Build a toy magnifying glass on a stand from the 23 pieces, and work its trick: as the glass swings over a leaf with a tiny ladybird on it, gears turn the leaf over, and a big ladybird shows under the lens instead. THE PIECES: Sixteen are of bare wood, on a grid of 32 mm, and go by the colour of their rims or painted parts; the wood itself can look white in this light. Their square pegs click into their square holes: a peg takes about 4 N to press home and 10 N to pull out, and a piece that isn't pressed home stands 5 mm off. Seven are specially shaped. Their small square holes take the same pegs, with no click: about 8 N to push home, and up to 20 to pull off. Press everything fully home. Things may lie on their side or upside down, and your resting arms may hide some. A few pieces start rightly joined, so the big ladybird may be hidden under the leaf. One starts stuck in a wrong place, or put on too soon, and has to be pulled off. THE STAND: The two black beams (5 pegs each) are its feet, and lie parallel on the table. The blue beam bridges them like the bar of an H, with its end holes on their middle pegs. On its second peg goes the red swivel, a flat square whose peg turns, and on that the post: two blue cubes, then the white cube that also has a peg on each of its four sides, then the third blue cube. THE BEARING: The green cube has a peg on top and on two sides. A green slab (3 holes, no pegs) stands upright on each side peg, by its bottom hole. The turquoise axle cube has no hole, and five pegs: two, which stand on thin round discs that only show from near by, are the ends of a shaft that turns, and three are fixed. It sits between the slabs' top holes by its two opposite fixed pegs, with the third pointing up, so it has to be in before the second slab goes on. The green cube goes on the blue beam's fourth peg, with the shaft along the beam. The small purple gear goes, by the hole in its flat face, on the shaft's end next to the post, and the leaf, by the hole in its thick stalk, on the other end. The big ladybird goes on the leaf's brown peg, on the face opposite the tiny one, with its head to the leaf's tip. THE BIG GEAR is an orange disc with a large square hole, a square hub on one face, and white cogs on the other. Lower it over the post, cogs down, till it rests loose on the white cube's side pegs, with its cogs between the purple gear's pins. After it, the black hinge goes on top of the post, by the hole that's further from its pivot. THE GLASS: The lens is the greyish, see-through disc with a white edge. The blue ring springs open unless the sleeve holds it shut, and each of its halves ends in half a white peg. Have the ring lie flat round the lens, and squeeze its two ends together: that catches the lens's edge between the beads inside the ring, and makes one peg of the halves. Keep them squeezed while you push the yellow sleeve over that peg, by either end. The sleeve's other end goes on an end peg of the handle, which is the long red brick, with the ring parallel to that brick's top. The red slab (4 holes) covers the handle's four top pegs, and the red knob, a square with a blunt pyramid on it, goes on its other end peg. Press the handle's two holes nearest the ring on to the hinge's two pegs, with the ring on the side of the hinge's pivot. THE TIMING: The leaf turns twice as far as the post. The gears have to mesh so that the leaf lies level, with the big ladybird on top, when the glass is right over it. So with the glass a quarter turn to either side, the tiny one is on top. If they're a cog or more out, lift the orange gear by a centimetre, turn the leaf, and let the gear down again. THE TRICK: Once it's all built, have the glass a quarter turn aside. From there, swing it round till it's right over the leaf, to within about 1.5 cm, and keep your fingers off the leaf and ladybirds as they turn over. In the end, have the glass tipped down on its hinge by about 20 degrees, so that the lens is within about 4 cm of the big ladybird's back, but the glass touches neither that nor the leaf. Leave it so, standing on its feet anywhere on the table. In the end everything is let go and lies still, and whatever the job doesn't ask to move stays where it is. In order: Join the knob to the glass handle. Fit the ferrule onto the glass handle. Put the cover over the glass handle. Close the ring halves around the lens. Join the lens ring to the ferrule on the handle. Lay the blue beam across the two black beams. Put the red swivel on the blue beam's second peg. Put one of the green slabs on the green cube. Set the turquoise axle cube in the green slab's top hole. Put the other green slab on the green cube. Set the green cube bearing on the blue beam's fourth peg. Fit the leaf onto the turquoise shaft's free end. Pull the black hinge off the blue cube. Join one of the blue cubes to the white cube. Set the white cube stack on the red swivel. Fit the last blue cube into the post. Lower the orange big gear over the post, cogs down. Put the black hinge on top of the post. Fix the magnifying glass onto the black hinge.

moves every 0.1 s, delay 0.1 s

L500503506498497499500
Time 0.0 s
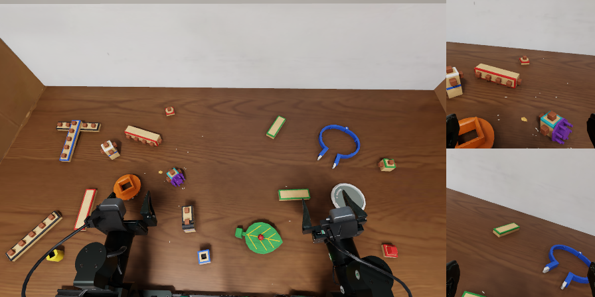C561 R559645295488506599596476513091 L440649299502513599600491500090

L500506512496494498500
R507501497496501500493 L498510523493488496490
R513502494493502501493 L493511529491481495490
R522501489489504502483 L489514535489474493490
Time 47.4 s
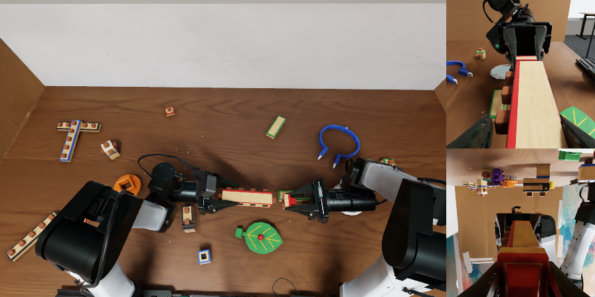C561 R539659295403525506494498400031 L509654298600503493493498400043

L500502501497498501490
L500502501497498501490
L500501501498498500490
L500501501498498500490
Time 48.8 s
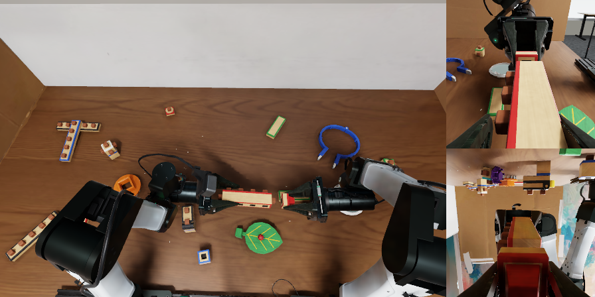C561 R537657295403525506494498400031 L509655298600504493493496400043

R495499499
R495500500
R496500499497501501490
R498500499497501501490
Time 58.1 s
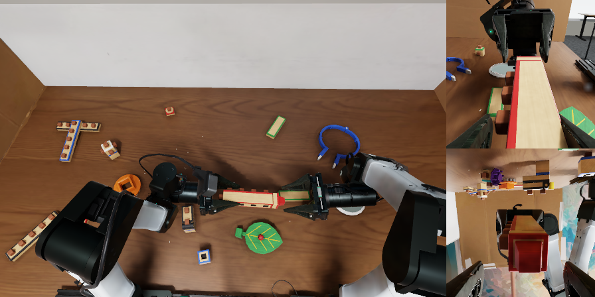C561 R538655296404529504494494400056 L509655298600504493494495400043

R509494497505498495500
R509496497504498495500
R509497497503499495500
R510497497503499495500
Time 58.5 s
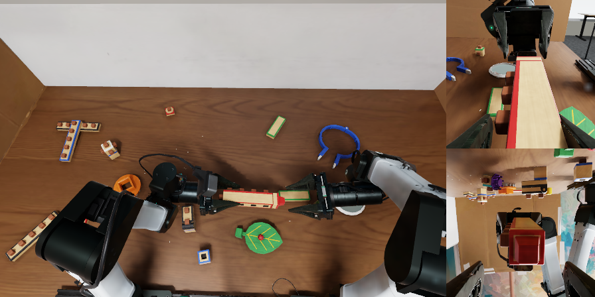C561 R541655296406533503494494400056 L509655298600504493494495400043

R508497497503499496500
R506496497503499497500
R503496497503499498500
R502496497503499499500
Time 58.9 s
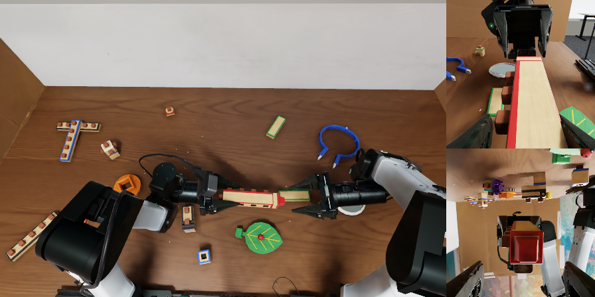C561 R542655296407536503495494400056 L509655298600504493494495400043

R502495497503499499500
R502495498503499499500
R502496498503500499500
R502496498503500499500
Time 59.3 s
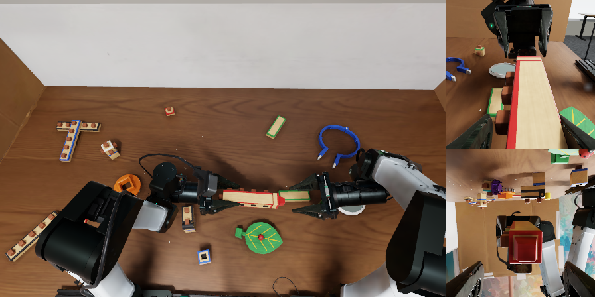C561 R542655296407536502495494400056 L509655298600504493494495400043

R502496498
R502496498
R502496498503500499500
R502496498
R502496498503500499500
R502496498
R499496499505498500500
R496496500507496501500
R494491499515493500500
R493487499522491499500
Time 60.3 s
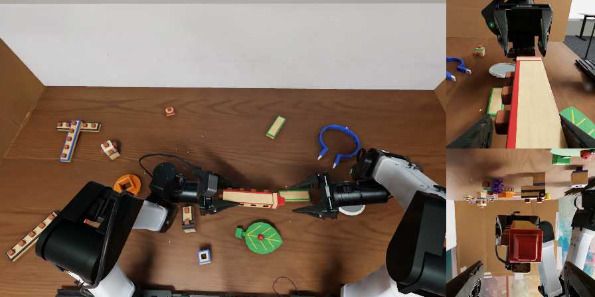C561 R543655296407536503496498400056 L509655298600504493494495400043

R492484499527488499507 L499497499504499501490
R491483499530486499507 L497494498508499501490
R491486499532485499500 L494491495516497502490
R491487498533485500500 L491487493524496502490
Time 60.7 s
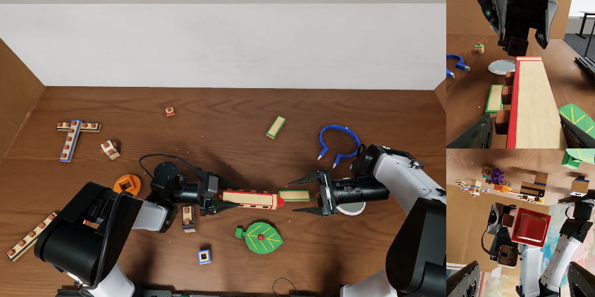C561 R541651296407537502507521402062 L509655298600506493493497400043

R491486497533484500500 L489487492530495503490
R491486497533484500500 L488491491532494504490
R490487498534484500500 L489491491535494504490
R490487498534484500500 L489492491536494505490
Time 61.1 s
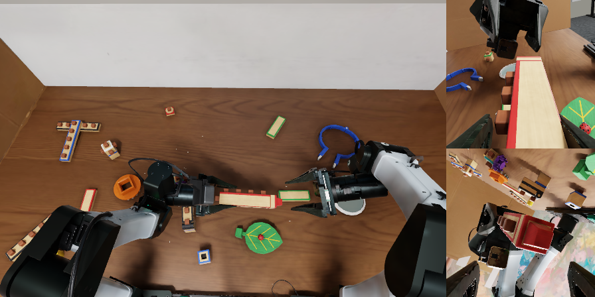C561 R539648296407538500520549415062 L507650295600508497495523403043

R490487497533484500500 L489493491535493505490
R491487497533484500500 L488494491536493505490
R491488497533484500500 L488495491534493506490
R491488497533484501500 L488497492533493506490
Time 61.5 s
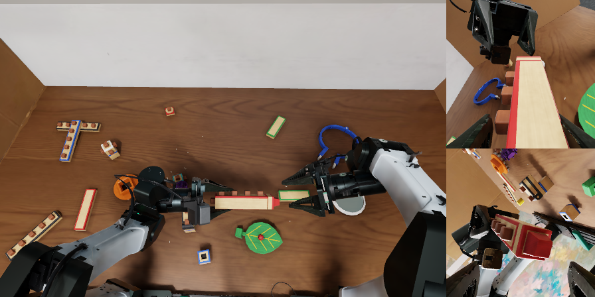C561 R537645296408539498532571437062 L504646292599510504498556417043

R491488497533483501500 L489496492534493506490
R491488497534483501500 L488498492533493506490
R491489497534483501500 L488499492532493506490
R490489496534483501500 L488499492531493506490
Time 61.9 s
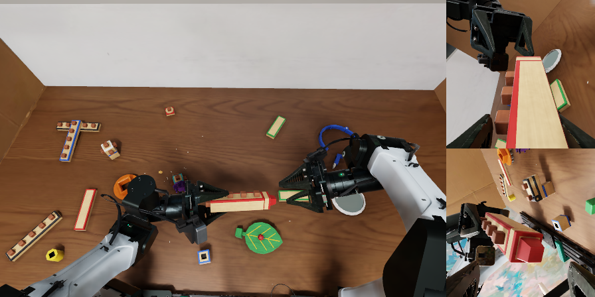C561 R535642296408540496539586467062 L502641289599510512499582443043

R490489496534483502500 L488500492531493507490
R491489496533483502500 L488500492531493507490
R491489497534483502500 L488499493530493506490
R491489497533483502500 L489501493529493506490
